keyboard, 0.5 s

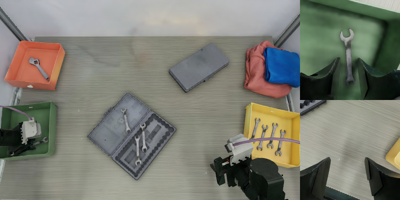R 230 726 76, -28 67 69, 93 0 38, 61. L -447 841 156, 51 85 12, 32 -6 -95, 31. Camera 863, 0 93 37, 100 0 0

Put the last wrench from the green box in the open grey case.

L> d2 r27 s2 i1 j1 x26
